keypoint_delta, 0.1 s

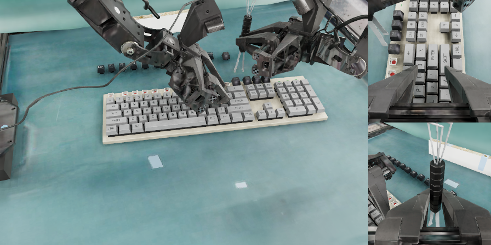R 117 358 549, -79 13 60, 61 1 79, 11. L 78 428 470, 76 64 14, 18 0 -98, 32. Camera 487, 1 74 67, 100 -1 0

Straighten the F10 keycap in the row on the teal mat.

R497505495506499508492498491 L495512500497506493496506502
